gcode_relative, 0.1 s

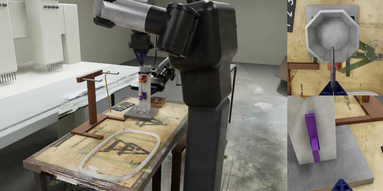R 339 -173 70, -1 95 -31, 100 1 0, 0. L 294 -49 275, 4 -17 -98, -98 -19 0, 4. Camera -344 993 497, 49 -82 -30, -86 -52 0

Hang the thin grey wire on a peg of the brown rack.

T1 G91 G1 X-0.8 Y2.1 Z-0.3
T2 G91 G1 X0.0 Y0.0 Z0.0 A0.0 B0.0 C0.0 S0.0
